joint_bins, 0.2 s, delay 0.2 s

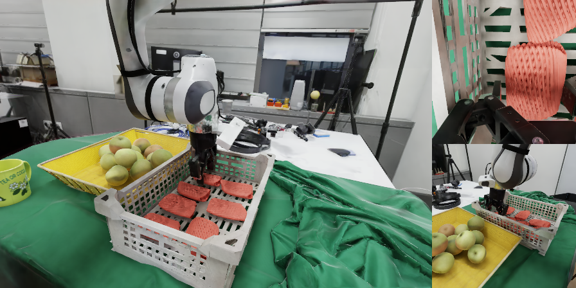R joints -13 38 8 -121 -12 170 -88, 616 -40 43, 21 0 -98, -98 -5 -21, 69. Camera 93 -297 357, 86 38 -34, 42 -91 5

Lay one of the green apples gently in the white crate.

128 128 128 128 128 128 128 202
